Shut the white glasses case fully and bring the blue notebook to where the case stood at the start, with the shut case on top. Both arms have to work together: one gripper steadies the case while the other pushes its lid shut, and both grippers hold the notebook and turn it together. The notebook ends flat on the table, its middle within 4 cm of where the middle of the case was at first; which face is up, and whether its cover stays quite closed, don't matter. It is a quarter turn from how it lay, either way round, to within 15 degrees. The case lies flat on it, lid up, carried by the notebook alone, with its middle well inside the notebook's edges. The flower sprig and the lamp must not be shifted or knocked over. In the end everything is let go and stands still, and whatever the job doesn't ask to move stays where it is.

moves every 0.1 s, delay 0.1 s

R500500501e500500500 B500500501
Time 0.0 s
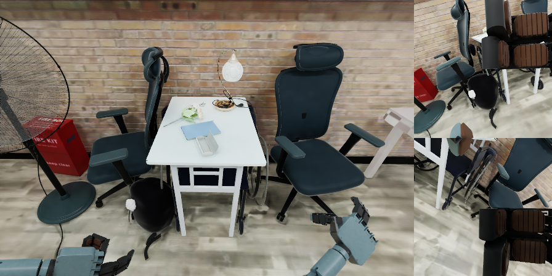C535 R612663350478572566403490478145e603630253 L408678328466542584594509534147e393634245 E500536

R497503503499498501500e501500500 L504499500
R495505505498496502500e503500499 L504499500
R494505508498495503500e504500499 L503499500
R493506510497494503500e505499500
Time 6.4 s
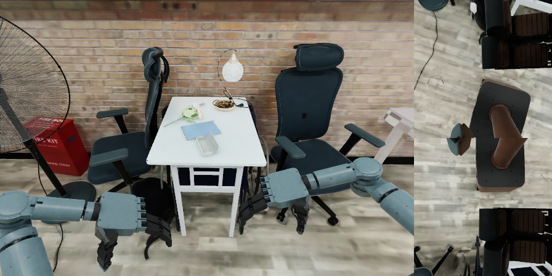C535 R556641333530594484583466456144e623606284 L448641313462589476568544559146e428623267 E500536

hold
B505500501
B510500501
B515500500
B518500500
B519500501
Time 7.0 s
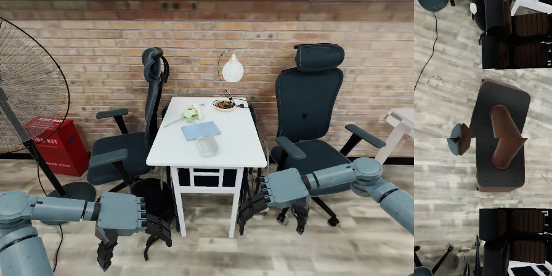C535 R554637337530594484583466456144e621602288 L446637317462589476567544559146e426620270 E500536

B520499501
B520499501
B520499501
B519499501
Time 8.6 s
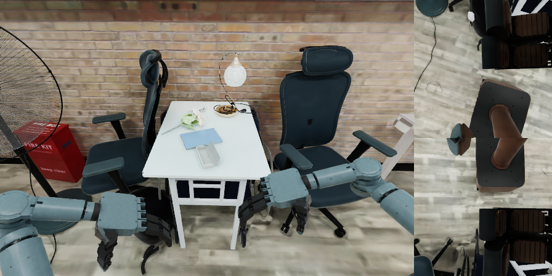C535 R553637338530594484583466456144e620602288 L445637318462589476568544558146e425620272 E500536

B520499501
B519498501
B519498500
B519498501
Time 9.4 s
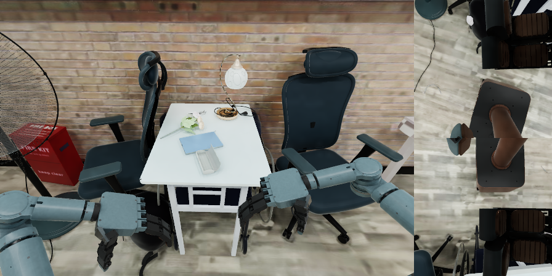C536 R554638333530594484583466457144e621603285 L446639312462589476567544559147e426621266 E500536

B519499501
B519499501
B519499501
B519499501
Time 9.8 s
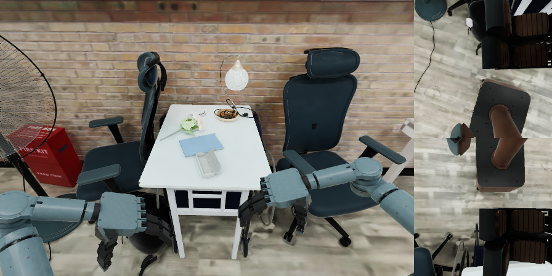C536 R554637336530594484584466457144e622602288 L446637315462589476567544560147e427620268 E500536

B520499501
B520499500
B520499500
B519499501
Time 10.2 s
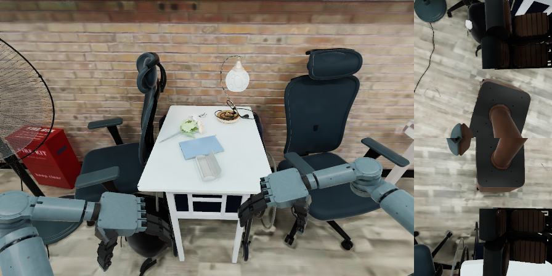C535 R553638336530594484583466456144e619603287 L444638317462589476568544558147e424620270 E500536

B519499501
B519499501
B519499501
B519498501
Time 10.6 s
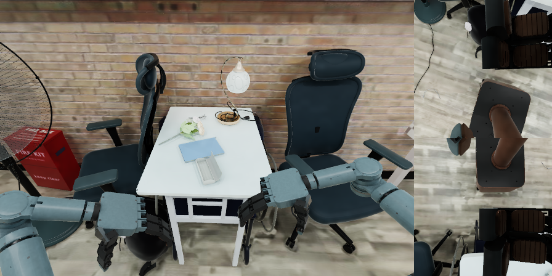C535 R550637341530594484583466457144e618602293 L442637321462589476567544559147e423620274 E500536

B519498501
B519498501
B519499500
B519499500
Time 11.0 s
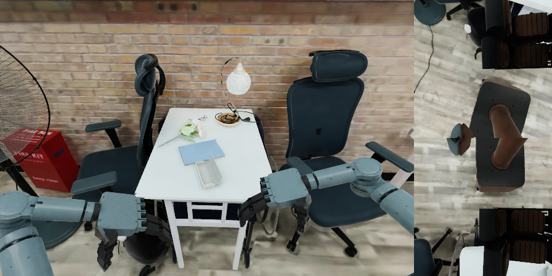C535 R555638335530594484583466456144e622603287 L447639315462589476568544559147e427621269 E500536

B519499501
B520499501
B520499501
B520499501
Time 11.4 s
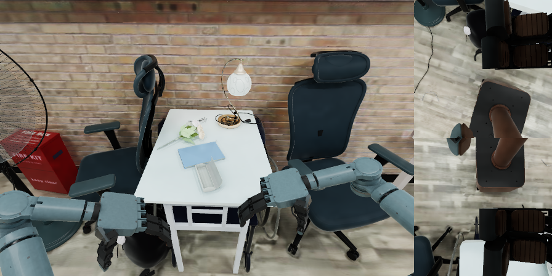C536 R554636337530594484583466456144e621601288 L446636317462589476568544559147e426619271 E500536

B519499500
B519499500
B519499501
B519499501
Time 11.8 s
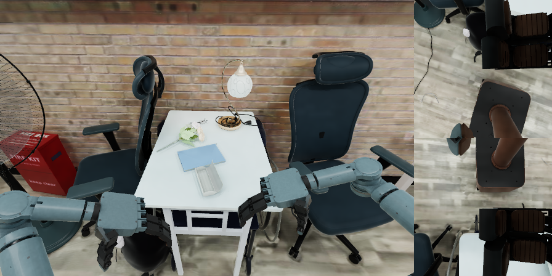C536 R554639334530594484583466456144e621604285 L446639314462589476567544559147e426622267 E500536

B519499501
B519499501
B519499501
B519498500
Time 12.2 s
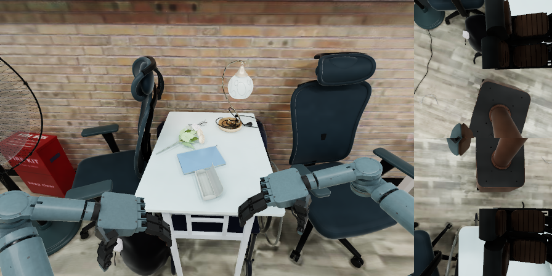C535 R553639334530594484583466456144e620604285 L445640315462589476568544559147e425622268 E500536

B519498500
B519498501
B519499501
B520499501
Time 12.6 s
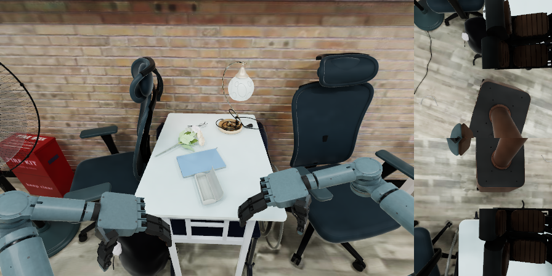C535 R554638337530594484583466456144e621603288 L446639317462589476568544558147e426621271 E500536

B520499500
B520499501
B519499501
B519499500
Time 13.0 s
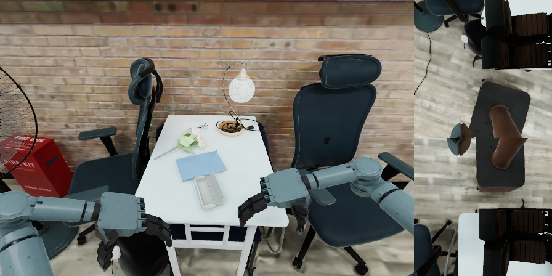C535 R553638336530594484583466456144e620603287 L445638315462589476567544559147e425620269 E500536

B519499501
B519499501
B519499501
B519499500
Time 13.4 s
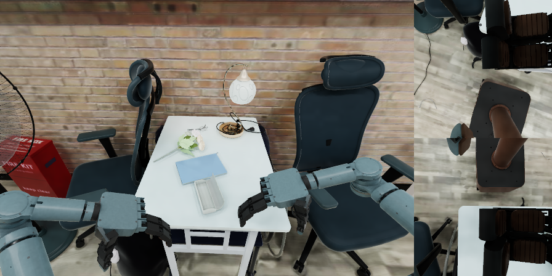C535 R551635336530594484583466457144e619600287 L443636315462589476567544559147e424618269 E500536

B519499500
B519499501
B519499501
B519499501
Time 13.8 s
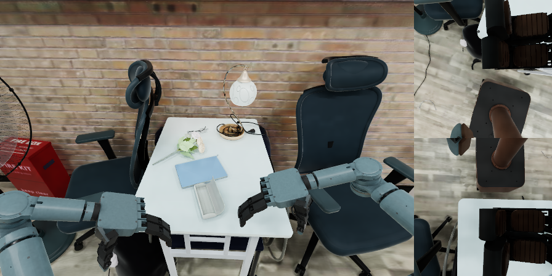C535 R553642341530594484583466457144e621607293 L445642321462589476567544559147e426625274 E500536

B519499501
B519499501
B520499501
B520499500
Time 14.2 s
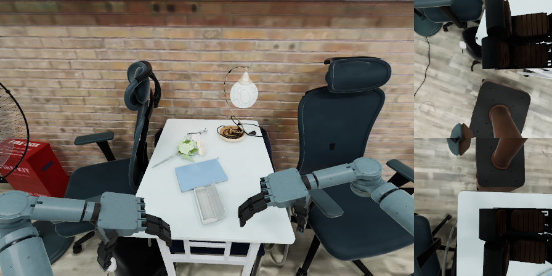C535 R556638337530594484584466457144e623603289 L448638316462589476567544559147e428621269 E500536

B520499500
B519499501
B519498501
B519498501
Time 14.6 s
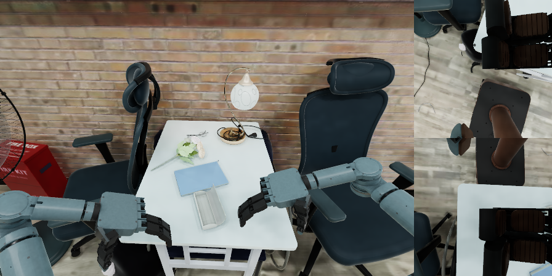C536 R554638337530594484583466457144e621603288 L446638316462589476567544559147e427621270 E500536

B519498500
B519499501
B519499501
B519499501
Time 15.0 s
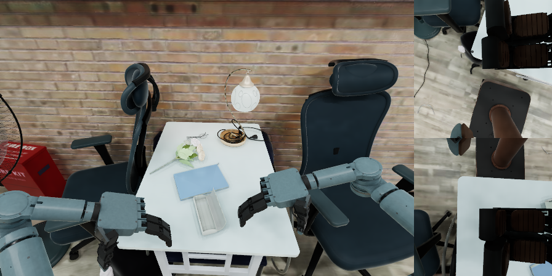C536 R556640336530594484584466457144e623604288 L448640315462589476567544560147e428622268 E500536

B519499500
B519499500
B519499501
B519499501
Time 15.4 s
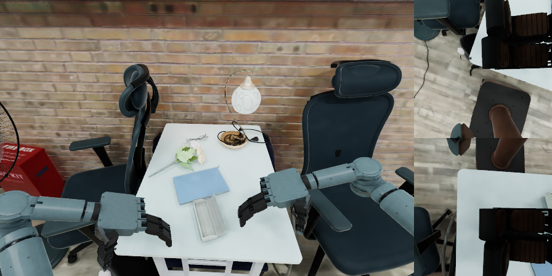C534 R554639336530594484583466457144e621604288 L446639315462589476567544559147e427622269 E500536

B520499501
B520499501
B520499501
B519499500
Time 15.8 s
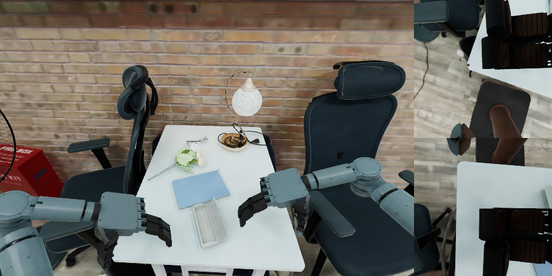C536 R559638341530594484584466458144e627603293 L451639319462589475567544560147e432621273 E500536

B519499500
B519499501
B519499501
B519499501
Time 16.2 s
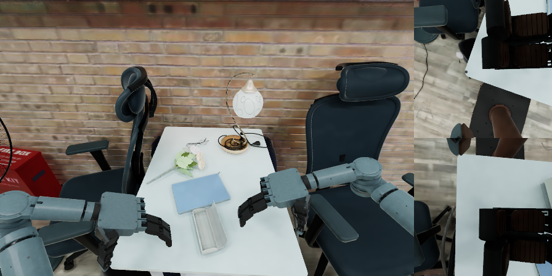C535 R553638334530594484583466455144e619603285 L445639316462589477568544558147e424621270 E500536

B519499501
B519499500
B514499500
B509499501
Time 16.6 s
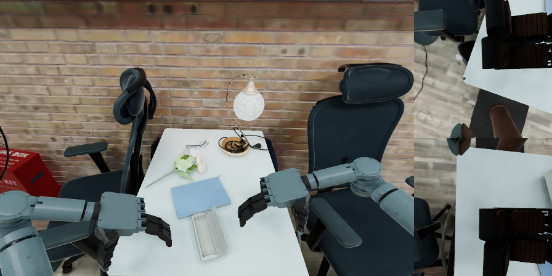C536 R558635337530594484583466456144e624600288 L449636318462589476568544558147e429618271 E500536

hold
hold
hold
hold
E500602
